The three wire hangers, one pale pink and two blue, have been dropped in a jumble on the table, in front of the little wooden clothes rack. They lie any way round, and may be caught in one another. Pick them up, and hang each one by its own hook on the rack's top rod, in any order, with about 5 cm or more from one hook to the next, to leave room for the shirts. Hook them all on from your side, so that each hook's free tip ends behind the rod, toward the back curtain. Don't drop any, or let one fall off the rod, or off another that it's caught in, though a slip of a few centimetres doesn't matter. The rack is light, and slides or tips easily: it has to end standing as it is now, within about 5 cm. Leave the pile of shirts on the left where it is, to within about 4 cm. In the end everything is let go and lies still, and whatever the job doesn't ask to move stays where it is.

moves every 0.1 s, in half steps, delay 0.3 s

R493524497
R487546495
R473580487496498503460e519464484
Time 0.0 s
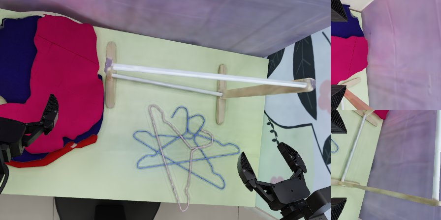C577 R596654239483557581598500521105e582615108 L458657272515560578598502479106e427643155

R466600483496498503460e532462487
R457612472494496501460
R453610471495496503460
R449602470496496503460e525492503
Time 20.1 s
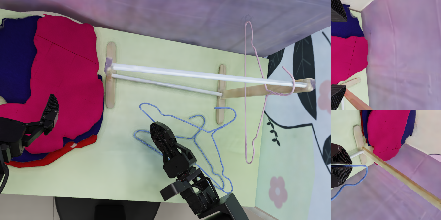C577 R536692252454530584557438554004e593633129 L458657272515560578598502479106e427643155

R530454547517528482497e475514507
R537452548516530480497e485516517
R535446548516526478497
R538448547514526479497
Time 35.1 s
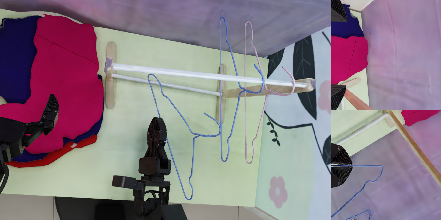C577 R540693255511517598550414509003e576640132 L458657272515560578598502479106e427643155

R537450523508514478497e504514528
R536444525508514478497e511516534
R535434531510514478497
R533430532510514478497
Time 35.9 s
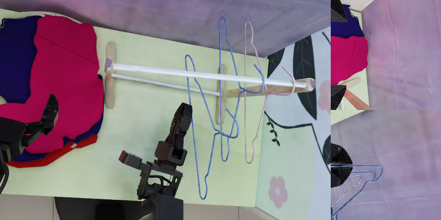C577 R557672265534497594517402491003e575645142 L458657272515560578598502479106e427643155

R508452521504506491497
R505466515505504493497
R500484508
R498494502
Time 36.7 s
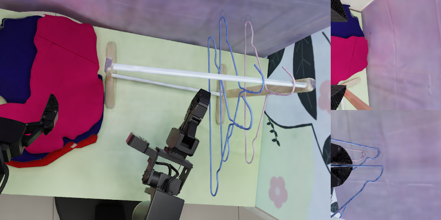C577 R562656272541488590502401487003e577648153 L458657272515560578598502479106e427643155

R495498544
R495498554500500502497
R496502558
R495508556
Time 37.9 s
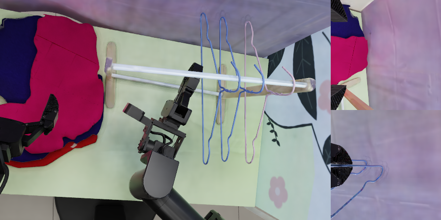C577 R561666291541489590503401487003e571651168 L458657272515560578598502479106e427643155

R498502502e508500511
Re510500510
R496496503
R496496503
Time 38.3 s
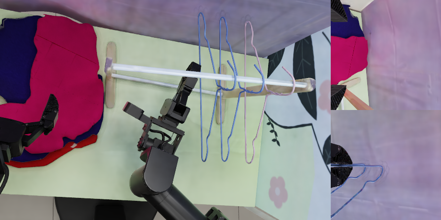C577 R561669292541489591502401487003e572651170 L458657272515560578598502479106e427643155

hold
hold
hold
hold
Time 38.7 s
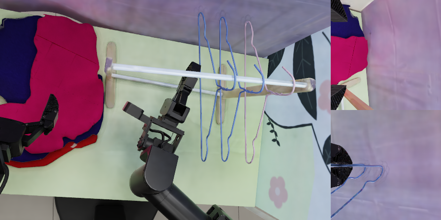C577 R561669292541489591502401487003e573651171 L458657272515560578598502479106e427643155

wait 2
R500502498500500500525
R499502496500500500525
R499500496500500500520
R499502494498500500508
R492504481e509500496
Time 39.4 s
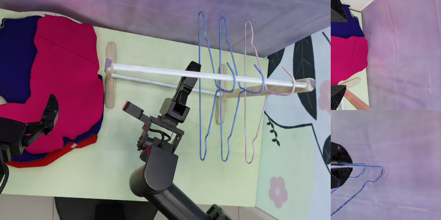C577 R561668292541489591502401487013e573651172 L458657272515560578598502479106e427643155

R485506466e508500488
R476506444
R472510424
R476512413
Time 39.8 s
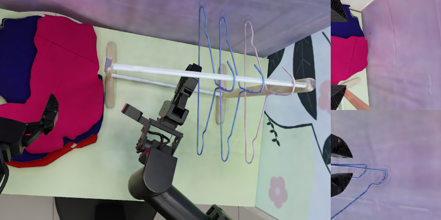C577 R560669289541489590502401487027e573651170 L458657272515560578598502479106e427643155

R482510412
R488508421
R490508431
R493506448
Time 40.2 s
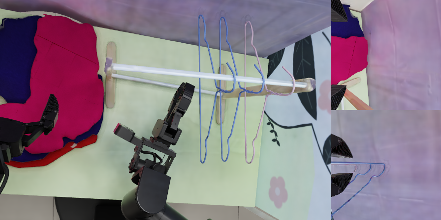C577 R555669275541489590502401487027e572650162 L458657272515560578598502479106e427643155

R496506460
R499502478
R498502492
hold
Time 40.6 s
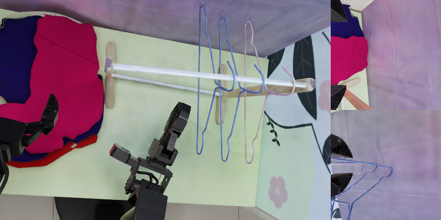C577 R553670263541489591503401487027e572649152 L458657272515560578598502479106e427643155

hold
hold
hold
hold
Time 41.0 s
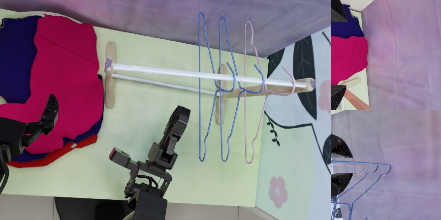C577 R553671261541490591503401487027e572648151 L458657272515560578598502479106e427643155

hold
hold
hold
hold
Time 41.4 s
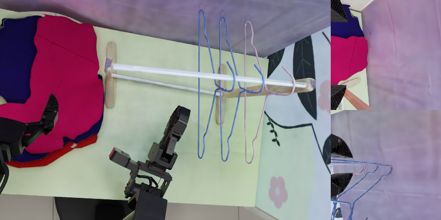C577 R553671261541489591502401487027e572648151 L458657272515560578598502479106e427643155

hold
hold
hold
hold
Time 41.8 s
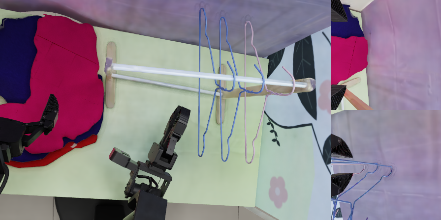C577 R553671261541489591502401487027e572648151 L458657272515560578598502479106e427643155

hold
hold
hold
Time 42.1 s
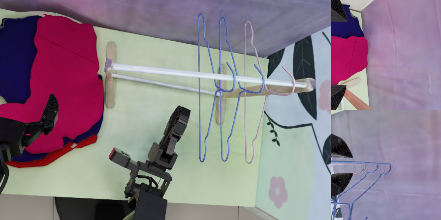C577 R553671261541489591502401487027e572648151 L458657272515560578598502479106e427643155

hold
hold
hold
hold
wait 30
done
